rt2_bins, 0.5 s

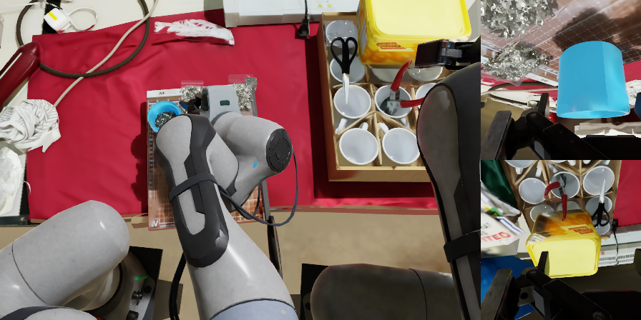R 349 -306 396, 48 0 -88, 0 100 0, 88. L 345 166 97, 37 68 -64, -87 49 1, 88. Camera -1 -26 907, 31 3 -95, 10 -100 0

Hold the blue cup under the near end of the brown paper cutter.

0 128 128 128 128 128 128 0 132 134 121 128 128 128 0
